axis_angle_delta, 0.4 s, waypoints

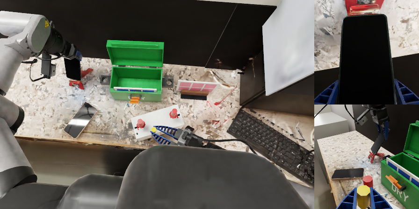R 214 29 242, 39 89 -22, 90 -42 -10, 16. L 506 402 146, 18 -3 -98, 19 98 1, 71. Camera 125 17 914, 26 2 -97, 8 -100 0

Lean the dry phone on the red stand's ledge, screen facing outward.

right position: 0.0 0.0 0.0; gripper: 0.0
left position: -0.1 -0.1 -0.2; rotation: -0.11 0.99 0.02 0.4; gripper: 5.1
